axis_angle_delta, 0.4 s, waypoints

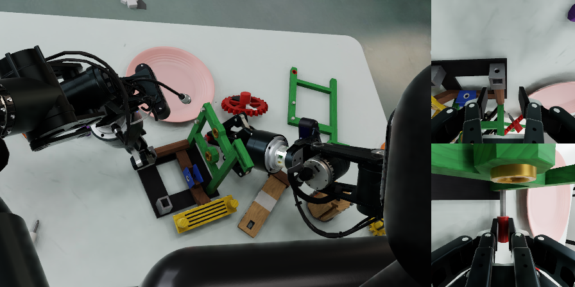R 428 -93 28, 57 46 -68, 68 19 71, 15. L 398 60 61, 14 -45 -88, 97 26 2, 47. Camera 3 203 857, 42 -30 -85, -15 -95 27

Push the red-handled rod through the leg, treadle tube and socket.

right position: 0.1 -0.1 0.0; rotation: -0.09 0.00 -1.00 0.8; gripper: 0.0
left position: -0.4 -0.4 -2.2; rotation: -0.84 0.26 0.48 0.9; gripper: 4.8
